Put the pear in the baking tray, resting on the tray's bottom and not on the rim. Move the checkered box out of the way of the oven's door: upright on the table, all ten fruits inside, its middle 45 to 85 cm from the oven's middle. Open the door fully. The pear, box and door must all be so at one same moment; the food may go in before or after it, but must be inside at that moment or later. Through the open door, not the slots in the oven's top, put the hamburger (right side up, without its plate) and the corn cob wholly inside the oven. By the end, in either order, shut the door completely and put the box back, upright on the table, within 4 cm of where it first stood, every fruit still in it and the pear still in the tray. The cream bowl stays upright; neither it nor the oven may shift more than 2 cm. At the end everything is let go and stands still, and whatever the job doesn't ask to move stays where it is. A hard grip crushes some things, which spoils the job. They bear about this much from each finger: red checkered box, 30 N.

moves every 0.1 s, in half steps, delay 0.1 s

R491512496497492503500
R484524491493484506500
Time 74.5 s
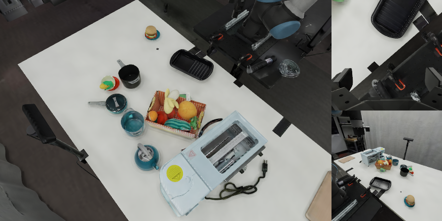C563 R569648441499600499501501600085

R463552482482464512500
R447578475473446518500
R429604465464426524500
R415624460457412528500
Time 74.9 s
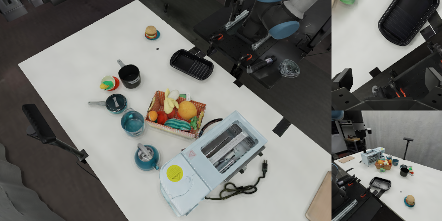C563 R565653439495600492488507599085

R408636455454402533500
R403644452450398534500
R403648452451396536500
R403648452449394536500
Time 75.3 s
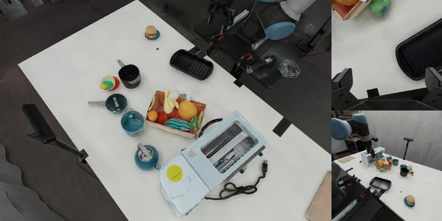C563 R554668434490595470450521584085

R403648452449394536500
R403648452449394536500
R405650452449394536500
R405650452447396537500
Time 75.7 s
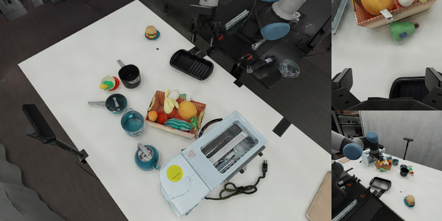C563 R540687427497584445413525542085

R405650452447396537500
R403650452446396535500
R403650452446396535500
R404650454446396535500
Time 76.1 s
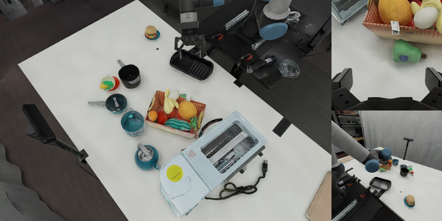C563 R529703422511572432401517502085

R408644455448400532500
R415638458452404531500
R430616464461422525500
R446594471468436520500
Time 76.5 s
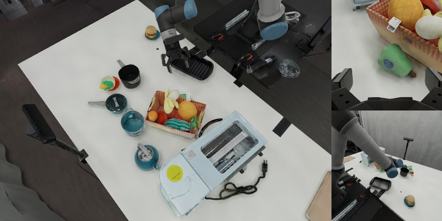C563 R516721416535559427411496454085

R467564481478458513500
R483540487487474507500
R494522493493486504500
R499512496496494501500
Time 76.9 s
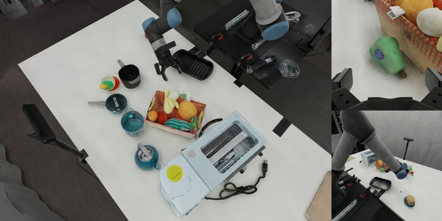C563 R512728414543555429420487441085

R503508497
R504506499
R504504499
R504502499
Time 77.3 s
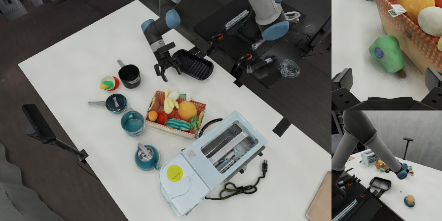C563 R512729414544555429421486440085

hold
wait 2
R508510488500496500495
R514520478500494498495
R527542457498488498495
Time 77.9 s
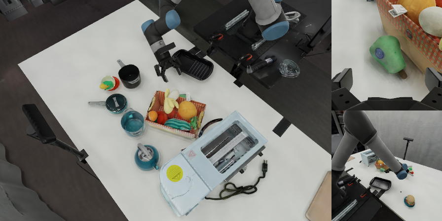C563 R513730413545554429421486440084

R539560438496482499490
R545570426496480499500
R550574421496480499500
R547566426496484499500
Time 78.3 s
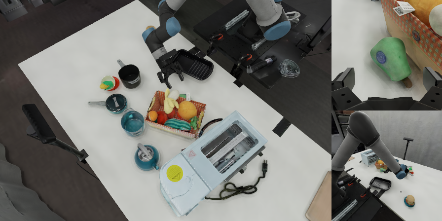C563 R517736407550553431425486435077

R543558435498490498505
R538548442498494500505
R536542449498496500505
R535538453498498500505
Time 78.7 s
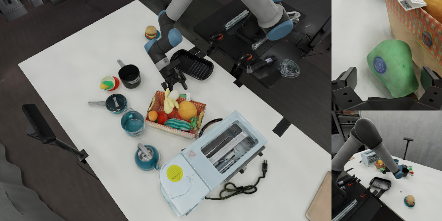C563 R522743398553552433428486432077

R534534458
R524524470
R516516480
R510510490500500500460
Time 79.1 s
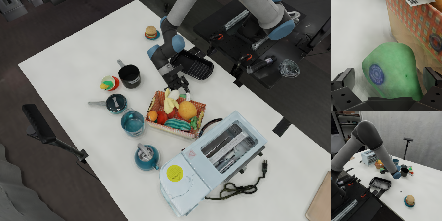C563 R526747393554551433429485431079

R505506495500500500460
R503504497502500500460
R502502500502500500460
R500500500500500500460
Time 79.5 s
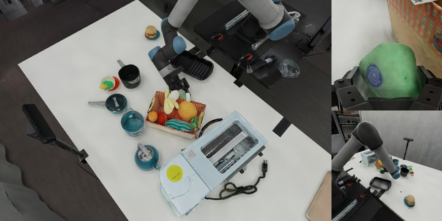C563 R527748392554551433429485431060

R500500502500500500460
R498500502500500500460
R498500502500500500460
R497486515
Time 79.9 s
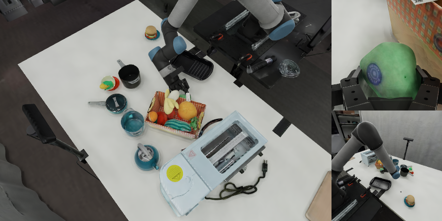C563 R527748392554552433429486431055

R496474528
R499446560502504498490
R501422586501508496490
R517402621504520489490
R531392649504530483490
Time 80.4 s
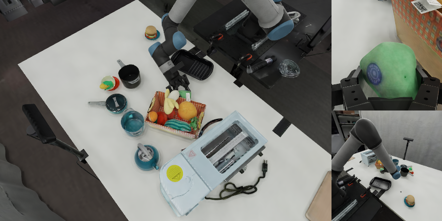C563 R527742400554551433427487433054

R548408676504540474490
R560430694506548470490
R568458704507552466490
R572478709506554464490
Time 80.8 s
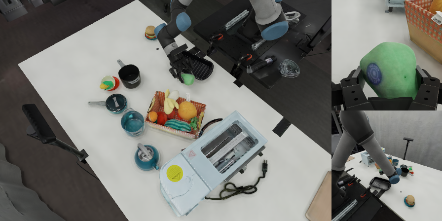C563 R532733418548548426417496444054

R568500692507550468490
R561514671506546470490
R547540629505536478490
R534560595505526485490
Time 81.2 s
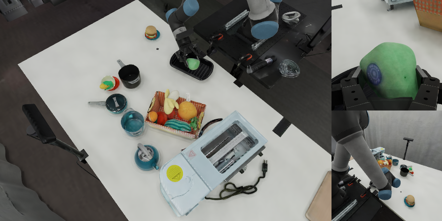C563 R541733444537543418407511464054

R519570559502516491490
R512576534501510496490
R506558517
R502538508
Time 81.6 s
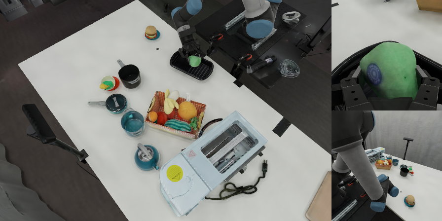C563 R543740451533543416406515470054

R501522504500500500528
R500510502500500500528
R498506502500500500528
R498502502500500500528
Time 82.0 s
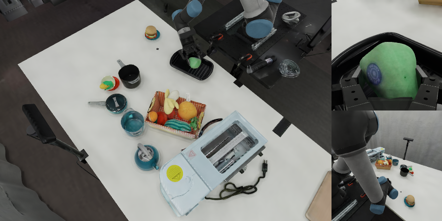C563 R544744451533543416406515471058

R497502503500500500522
R497500503500500500507
hold
hold
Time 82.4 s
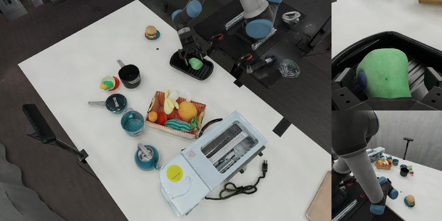C563 R544744452533543416406515471083

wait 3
R495492513
R488484529
R475468543506504499500
R462452552509508496500
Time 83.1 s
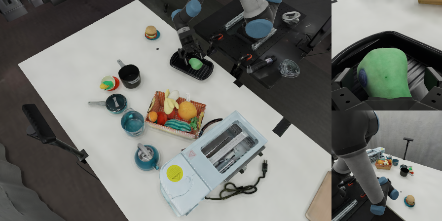C563 R543743454533542416406516471083

R447436528522518489500
R436426500533528482500
R420410454550542474500
R408398418562554467500
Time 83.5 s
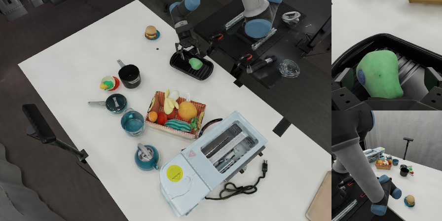C563 R538737457530548417405522478083

R396394384574564463467
R389394361579570460467
R378406343581572457467
R369414327583576457490
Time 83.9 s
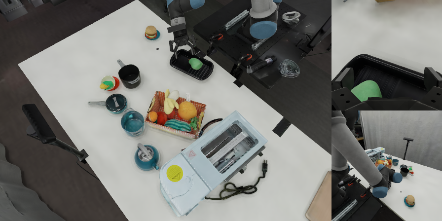C563 R527727447521565427408538507075

R357428311584576456482
R346438299587578458500
R345448295585576458500
R350458296581574461500
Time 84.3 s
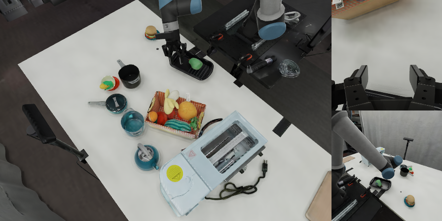C563 R513719430518581445421545541049

R372468322571564468500
R399476353556552475500
R436486400538534485500
R464492438523520491500
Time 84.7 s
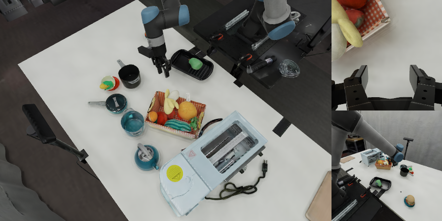C563 R496715408519593468444537574049

R482498467511510495500
R492500483505504497500
R498502492
R501502496
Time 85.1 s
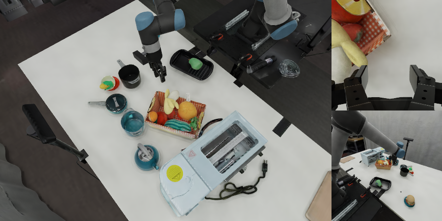C563 R494715404519594472448534578049

hold
hold
hold
hold
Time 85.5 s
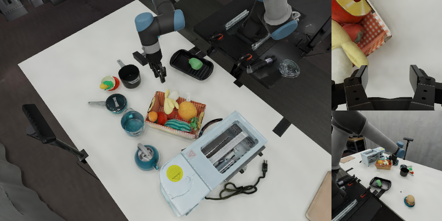C563 R494715404520594472448534578049

hold
R484502491
R469506480
R458520468500502502500
R452536458
R466560456
R482582457
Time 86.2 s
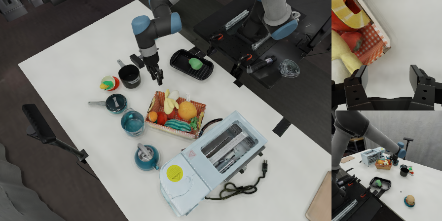C563 R490717401519594472448534578049

R498590462
R507594466
R512586473
R514580480500504500500
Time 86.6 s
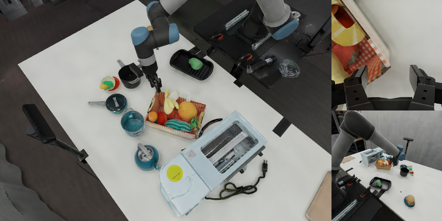C563 R488728396519594472448534579049

R515558501500508498500
R515538521500514498500
R519522539498520498500
R522510552500524500500
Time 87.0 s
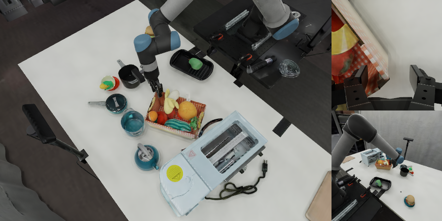C563 R490735395518594471450534580050

R529502565498532500500
R535494574500536500500
R544490584500542500500
R550488593500548500500
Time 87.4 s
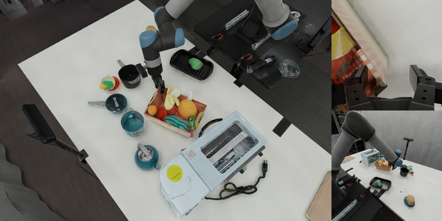C563 R494736404514594469462534586050

R552488603500550502500
R554488611498552502500
R553486617498550502500
R550486622498548502500
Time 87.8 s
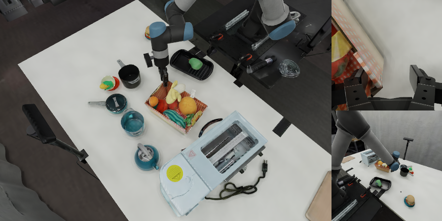C563 R500736414509594467478534592050

R545486625498542502500
R541486626500540502500
R533486630500534500500
R526488632500528500500
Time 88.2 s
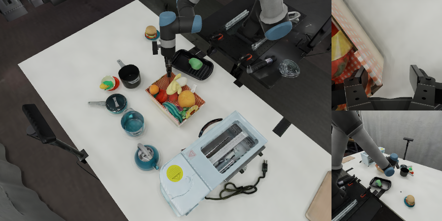C563 R506734431501594466497534594050

R513488632500522500500
R504488634500516502500
R491488633500508502500
R480488632500502502500
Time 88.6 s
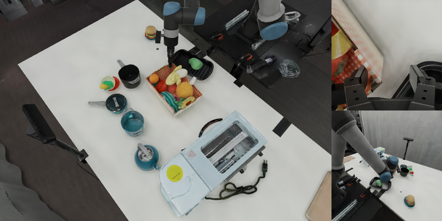C563 R507734445499594466505534594050

R473488617500496502500
R470490603500492500500
R475490573500494500500
R482492549
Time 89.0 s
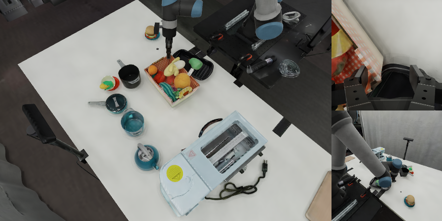C563 R505733459499594466504534594050

R488494527
R493494516
R496496509
R495496507
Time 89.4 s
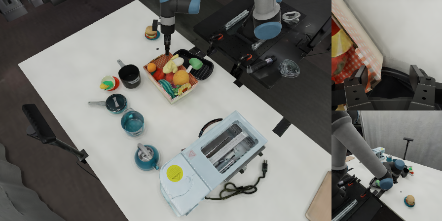C563 R503732463500594466503534594050

R497496505
R497496503
hold
hold
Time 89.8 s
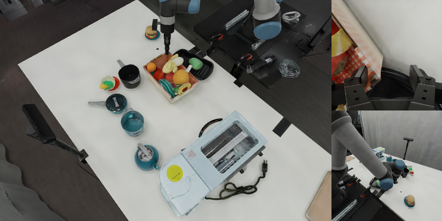C563 R503732464500594466503534594050

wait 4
R501484504
R502470508
R502438516
R503410522
R505400505496496499500
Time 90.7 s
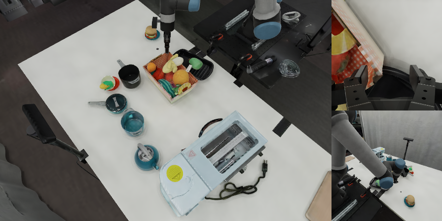C563 R503727465499594466503534594050

R509398486493492497500
R515406439488486494500
R520414397484482491500
R527418357479476488500
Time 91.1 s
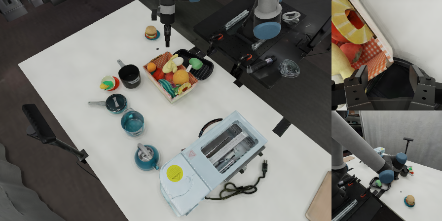C563 R504716463501593464501536593050

R531418327474472485500
R535424308472468484500
R536428297469466482500
R539438290467464481483
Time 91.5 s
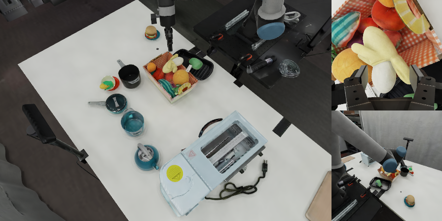C563 R507707444511589456493545589050

R540448286467462481483
R541460282465460479483
R541468280464458477490
R541478280462456478500
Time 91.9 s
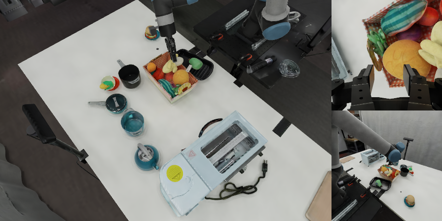C563 R511699419525581447483558580034

R543484279462456476500
R543490279462456476500
R543494279462456476500
R542496277462456476500
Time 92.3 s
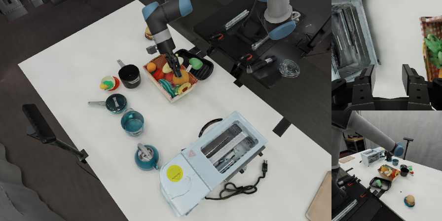C563 R516696392542569441476571566033

R542498277462456476500
R539498290464458477500
R538500303465460479500
R531500339471468482500
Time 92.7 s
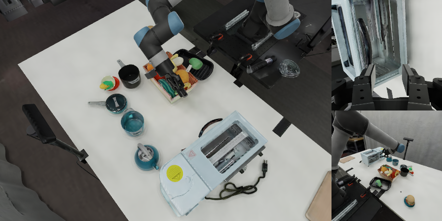C563 R520695366559555441472583549033

R526502371476474485500
R519504414485484489500
R512506446490490494500
R508508472495496495500
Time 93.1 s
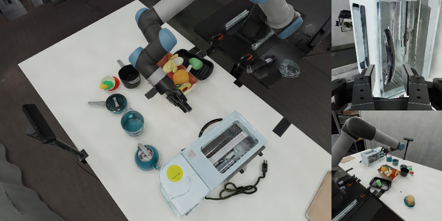C563 R523694350569545443472589536033

R505510485
R505510493
R503510495
R502508498
